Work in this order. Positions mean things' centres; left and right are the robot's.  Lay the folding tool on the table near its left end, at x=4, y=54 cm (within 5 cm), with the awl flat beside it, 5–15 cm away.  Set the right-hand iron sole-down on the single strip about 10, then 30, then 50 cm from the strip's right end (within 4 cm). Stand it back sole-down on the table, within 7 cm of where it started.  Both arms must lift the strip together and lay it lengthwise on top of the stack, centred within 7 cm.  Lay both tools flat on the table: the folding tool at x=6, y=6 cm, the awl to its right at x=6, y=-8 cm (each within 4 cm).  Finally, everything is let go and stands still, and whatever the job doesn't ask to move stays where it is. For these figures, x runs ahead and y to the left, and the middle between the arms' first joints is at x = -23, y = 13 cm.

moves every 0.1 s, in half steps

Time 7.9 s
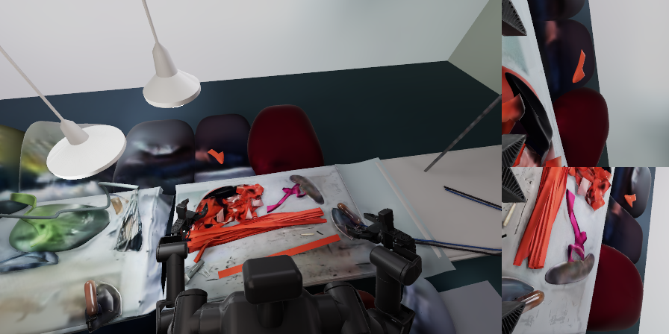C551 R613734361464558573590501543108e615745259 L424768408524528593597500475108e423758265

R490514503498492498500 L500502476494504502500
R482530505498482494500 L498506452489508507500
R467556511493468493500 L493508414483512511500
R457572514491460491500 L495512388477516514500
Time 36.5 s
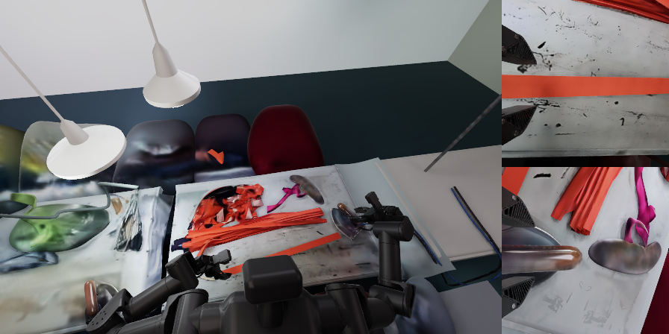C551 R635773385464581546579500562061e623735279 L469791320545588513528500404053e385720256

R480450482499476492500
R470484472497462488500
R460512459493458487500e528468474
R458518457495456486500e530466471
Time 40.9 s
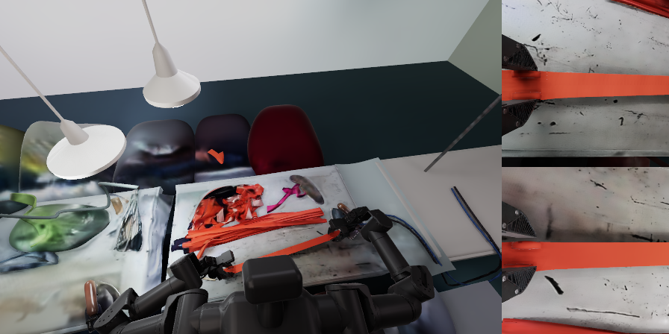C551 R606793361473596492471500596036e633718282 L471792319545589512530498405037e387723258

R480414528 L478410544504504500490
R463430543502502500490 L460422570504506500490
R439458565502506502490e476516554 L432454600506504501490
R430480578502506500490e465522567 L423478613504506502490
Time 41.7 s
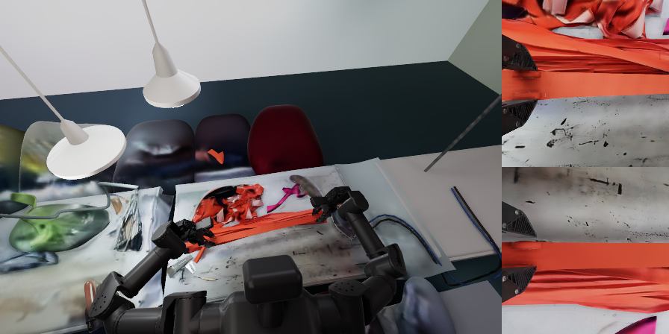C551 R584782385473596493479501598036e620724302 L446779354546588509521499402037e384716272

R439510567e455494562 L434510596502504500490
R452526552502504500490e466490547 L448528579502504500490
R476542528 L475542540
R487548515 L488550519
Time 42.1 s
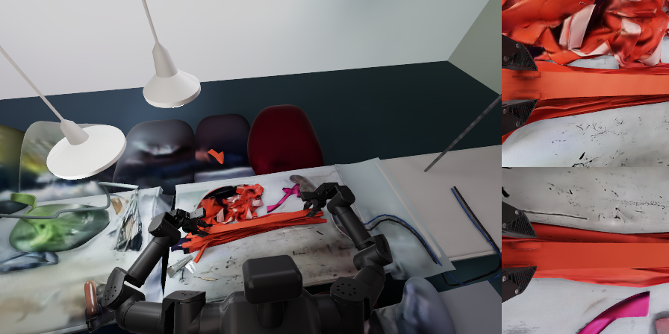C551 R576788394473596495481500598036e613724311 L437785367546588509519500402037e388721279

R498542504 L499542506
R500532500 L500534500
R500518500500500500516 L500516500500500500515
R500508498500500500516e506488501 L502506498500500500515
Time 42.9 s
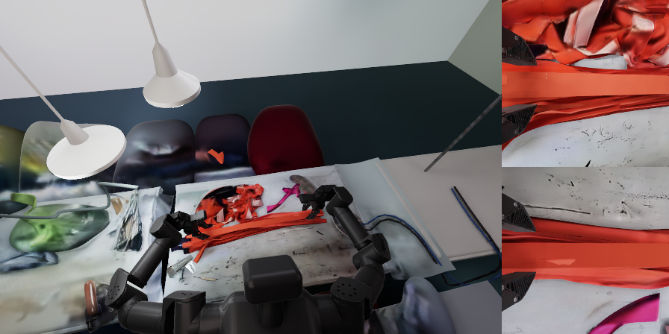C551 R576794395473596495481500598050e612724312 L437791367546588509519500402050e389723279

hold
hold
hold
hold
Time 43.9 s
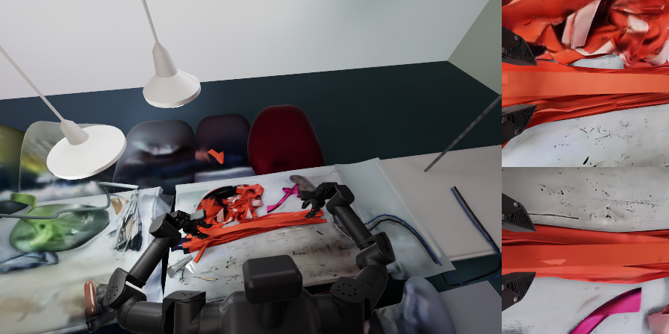C551 R571784392469595496485500599050e615722310 L437787367546588509519500402050e388722278

R406468438500512518500 L496456496
R389496425500514522500 L491454491
R381510416498514524500e512534453 L478466476500496500500
R383508415498516524500e504538455 L469480462498492500500
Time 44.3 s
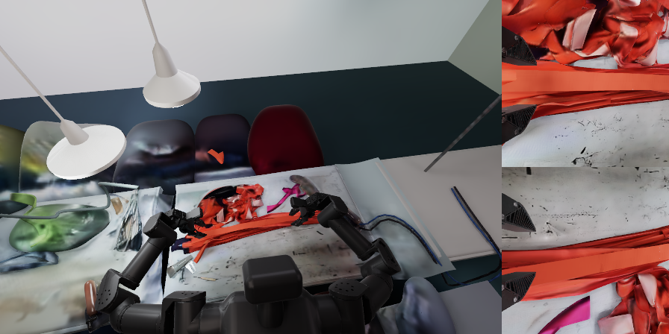C551 R549781379455589501497498600050e618728302 L434780364546588510521501402050e385715275

R385506417498516522500 L460498453498492502500
R381506416498514524500 L458506449498492502500
R379506416498512522500 L457512445498492500500
R379506416498512518500 L457512445498492500500
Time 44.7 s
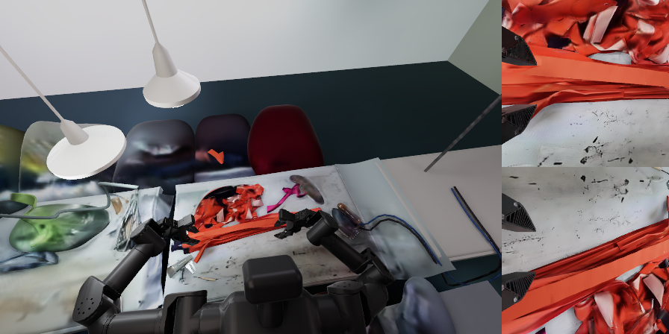C551 R526782364442581507509498600050e613738295 L427779355546588514527502404050e380699267

R377502416499506512500 L453514444496488502500
R376502414499500508500 L449518442494486504500
R377502416e422552501 L445522436492482505500
R374502414498500504500 L451514442496480500500
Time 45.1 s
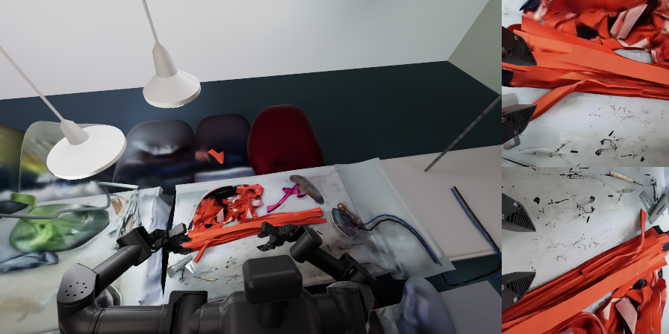C551 R503783349440579509513498599050e600748293 L418782345544588518537500407050e380672267

R370502411497500506500 L455510448498480500500
R372500414499498506500 L455514448498480500500
R377502416 L458520449498480500500
R377504416498498504500 L458522451498480500500
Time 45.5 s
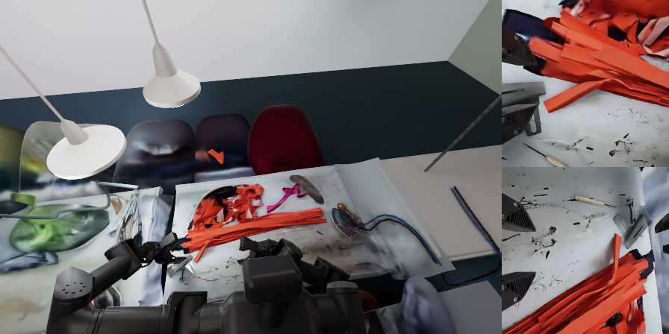C551 R479783333437577510514498599050e580756292 L409785335541588524550500413050e382664264

R377514418 L466522457498482500509
R378526408496500502500 L471524464500484500509
R382534404494498502500 L478522472500488500510
R393534417496500504500 L478518476498490500505
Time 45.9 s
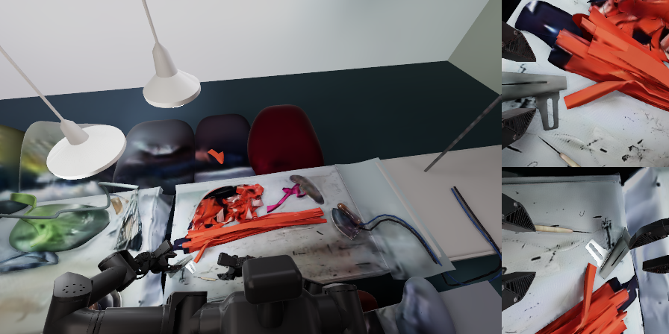C551 R455788318436576510514499599050e560761282 L404789329538588527558500419060e383662262

R421526440 L483512485500492500500
R445514460 L487510489500494500500
R469504489e496488543 L494506495
R484498501e496492526 L496502500
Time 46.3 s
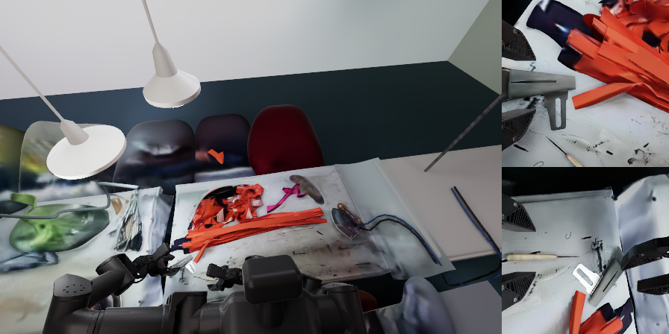C551 R446791310435576509514500599050e557760286 L402791327537589528560500420061e383663261

R495496512
R498498504
R498498502
R498498504
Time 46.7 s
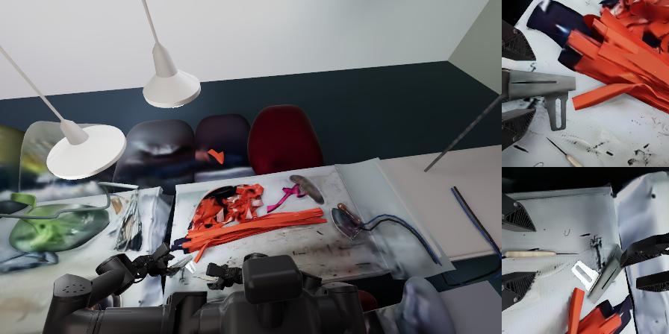C551 R446791311435576510514500599050e557759288 L402791327537588528561500420061e383663261

R498498504
Re499502492
Re499504490
hold
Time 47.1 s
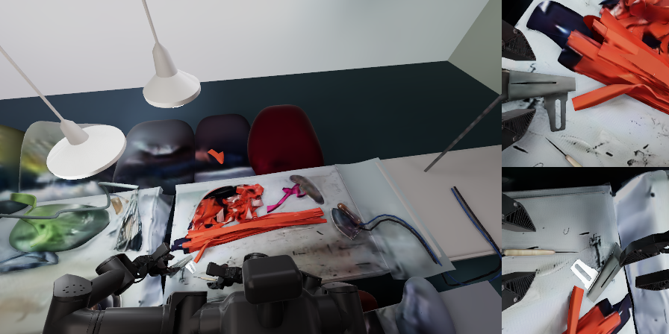C551 R446791311435575510515499599050e556759288 L402791327537588528561500421061e382663261

hold
hold
R486516499497500492482 L504520502
R472532498497500484482 L506542505
R475546516499502482482e489414655 L506552503
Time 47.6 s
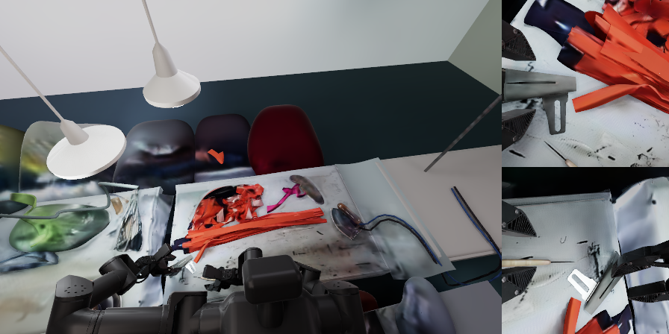C551 R442793307436576507512501599036e556755296 L403796328537588528561500421061e381668262

R488560523500504482490e489422627 L502552502
R503560532503506484495e495444585 L500538500
R510542529505502492500 L500526500
R504516506502500498471 L498508502500500502466
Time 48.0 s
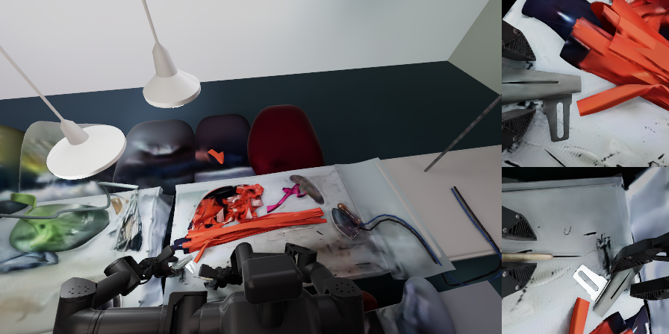C551 R440801311441581508514500599025e555747311 L403802328537588528561500421058e379674262

R506508501502500498471 L498498500500500502466
R504502500500500500481 L500494500500500500474
R504502500500500500491e503490514 L500496500500500500486
R504502500500500500491e503490514 L500498498500500500486
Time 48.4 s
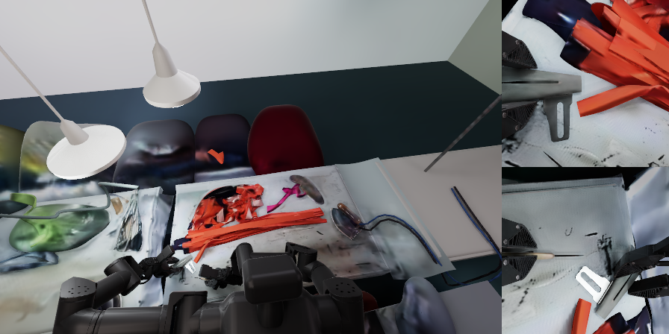C551 R441801310441580508514501599010e555746311 L403802328537588528561500421043e379674262

R502504506502500498491 L500498500500500500486
hold
hold
R502502498
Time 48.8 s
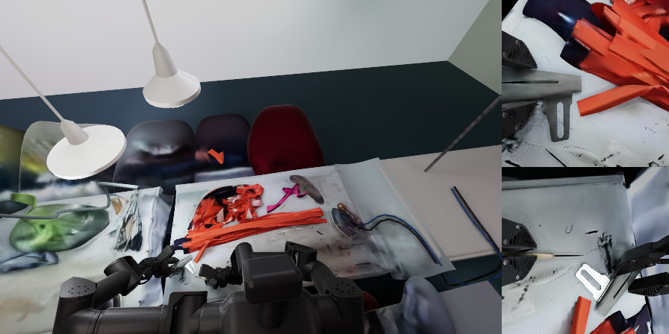C551 R441802311441581509515500599010e555745312 L403802328537588528561500421043e379674262

hold
hold
hold
R502476500 L500478498
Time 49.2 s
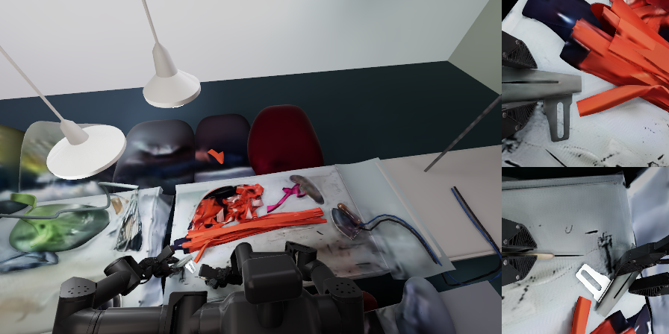C551 R441801311442581508515500599010e555745312 L403801328537588528561500421043e380672262

R502452500 L500454498
R515422507 L516434503
R533412513 L535424505
R578442524e575482528 L579448509502506500490
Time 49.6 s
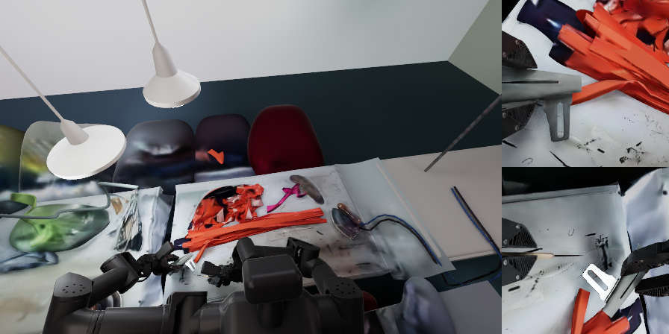C551 R448789311442581507514501599010e560743315 L408789328537589528561500421043e383663262

R611472529e621478526 L612478515502508502490
R636494537504504500491 L638494513500510498490
R633492529 L640496512500510498490
R633492527502504502491 L640498512502510498490
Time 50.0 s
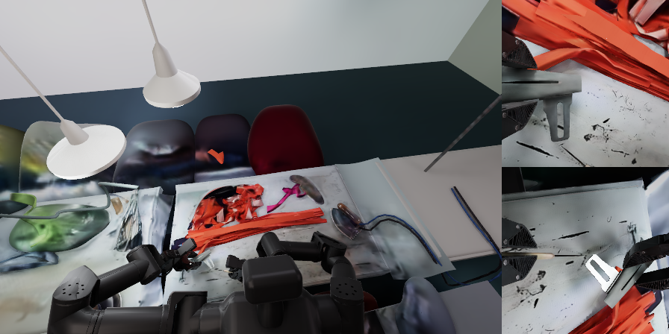C551 R474788317443581509515500599010e586738316 L433788331537589526557500418043e381669264

R635492527 L640496512502510496490
R635494525 L642496512502510496490
R635494527502504502491 L642494516502510498490
R637494527 L642490520504508496490
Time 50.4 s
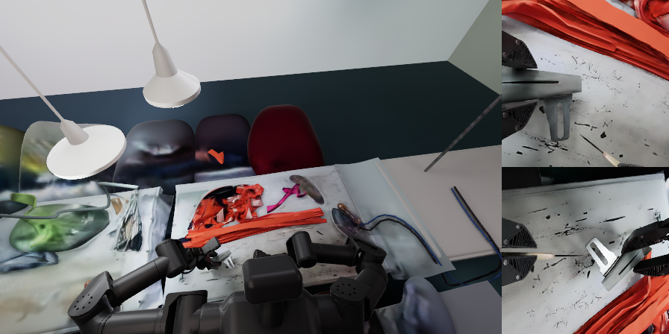C551 R502788322442581510517500599010e615725305 L457789331538590522552499414043e381702268

R639496525 L653486527506506496490e590740573
R638498523500504498491e603400393 L663482531505510494490e617686607
R638500521e583398391 L651484526504512496490
R636500521500504500491 L638492523504508498490
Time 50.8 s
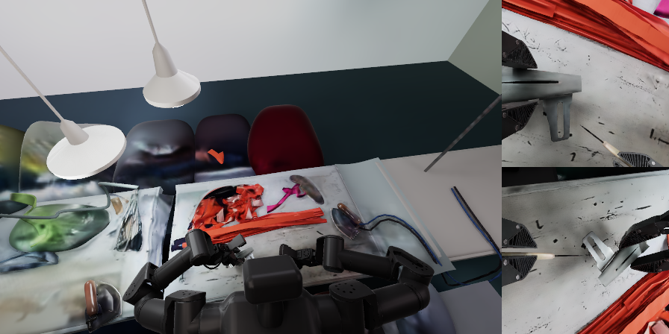C551 R529787327441580511518500598010e635705286 L487788335541589522548500412043e401736285

R640502522 L634496521502510500490
R644504522500504498491 L634498517500510500490e597514606
R643504524500506496491 L632500517500508500490
R622524520 L607524511500508500490
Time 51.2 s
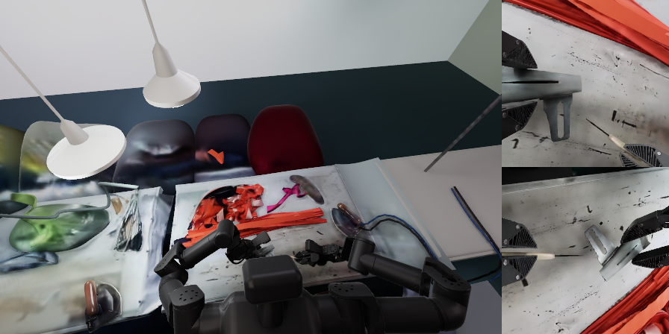C551 R556787332442581512520500598010e641686272 L513788338542588520543501410043e419739304

R600542518 L585546507500506500490
R557560505 L544560500e515494517
R524568502 L521564492e485480513
R498552496 L496552500
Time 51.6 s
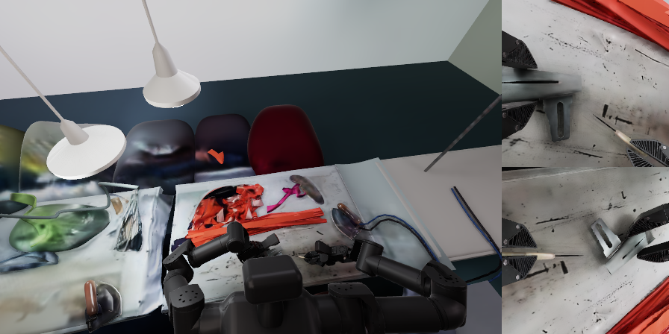C551 R568799334443581513521500598010e641687272 L522799339543588519541500409043e424740307

R494534497 L498534498
R494514499500500502519 L500514500500500500522
R492502499500500502519 L498506500500500500522e489478517
R494498500500500502516 L500502502500500500518e490472521
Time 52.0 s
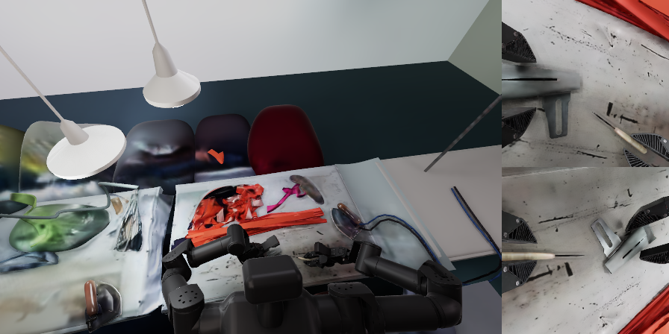C551 R568802333443581513522500598024e641690273 L522802338544588519541499409060e422738308

R494498500500500502507 L495502506500500504507
R494498500 L496502504
R494498499
R494498500
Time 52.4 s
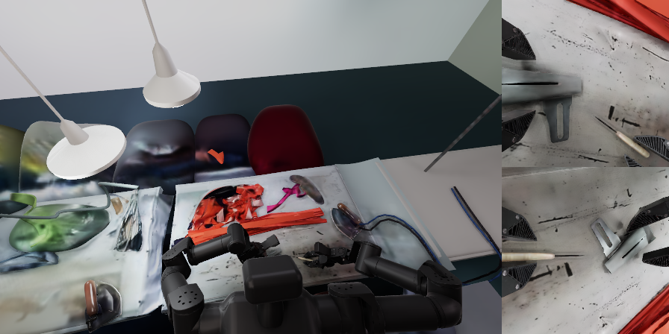C551 R567802333443581513522500598028e641690273 L522802339542589519541500409063e422736310

R496498500
R496498500
hold
hold
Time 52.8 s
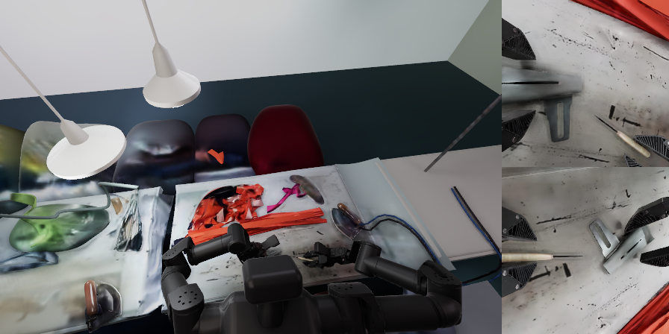C551 R567802333442581513522500598028e641689272 L522802339542589519541500409063e422736310

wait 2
R500482500 L500480500
R502462500 L498462500
R519436506502498498517 L487434507502500498507
R533422511502500498517 L475418508502500498507e468448525
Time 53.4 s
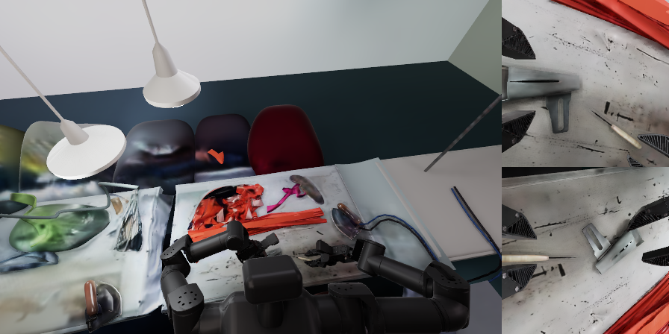C551 R568793333442581512521501598036e641684270 L520793338543589518541498409067e421733311

R550422518502500498540 L455420518504500500519e452432522
R560428519502500500537 L442430521504500502515
R554448520504502498540 L451450514502500502516
R543466514502502498525 L465462511502500500510
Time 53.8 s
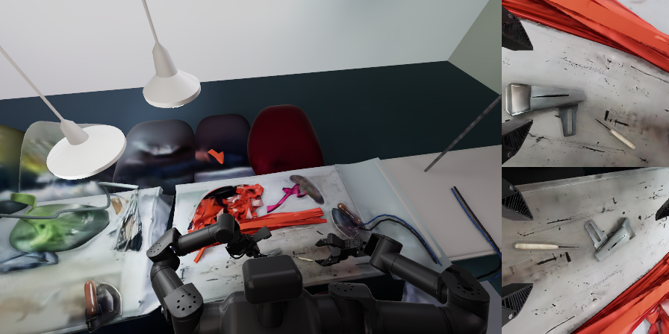C551 R577781335442581512521500598081e640674264 L511781340542589519541500409086e412723314

R519482506500500500514 L482482503502502500505e478470500
R511494507502500498505 L494494502e486478503
R504500504
R504500502
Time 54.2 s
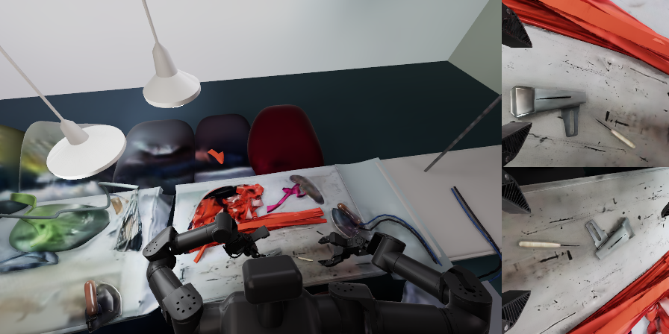C551 R579779336442581512521500598090e640673263 L509779341542589519540500409089e410720314

R504500502
hold
hold
hold
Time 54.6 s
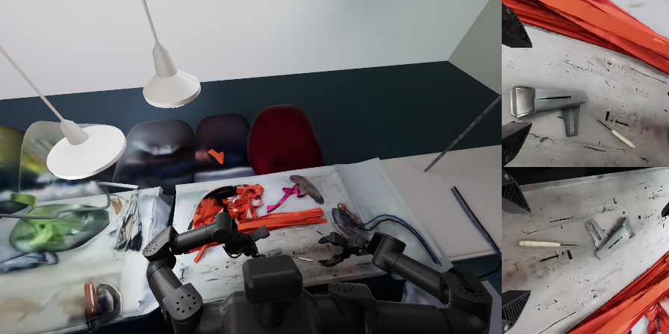C551 R579779336442581513521500598090e640673263 L509779341542589519540500409089e410720314

hold
hold
hold
hold
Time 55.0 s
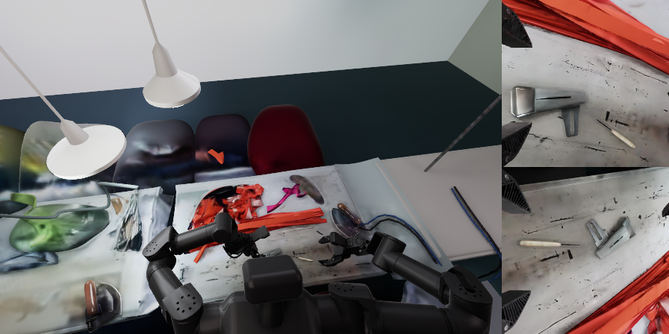C551 R579779336443581513521500598090e640673263 L509779341542589519540500409089e410720314

hold
hold
hold
hold
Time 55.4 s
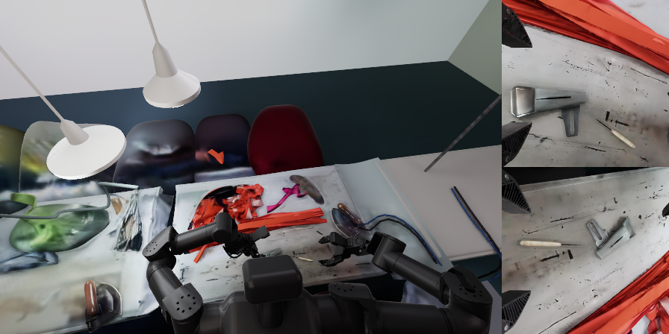C551 R579779336443581513521500598090e640673263 L509779341542589519540500409089e410720314

done
